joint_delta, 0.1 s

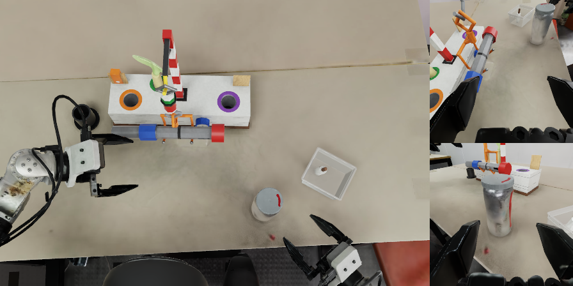R joints 38 -39 -13 -4 45 -27 58, 164 -216 85, 75 64 -14, 64 -77 -5, 65. L joints -45 83 -46 -6 -59 1 -55, 273 105 147, 18 -87 -46, -98 -17 -6, 79. Camera 79 -54 924, 29 0 -96, 1 -100 0

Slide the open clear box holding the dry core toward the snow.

R595460441350542604346491 L500500500500500500500501
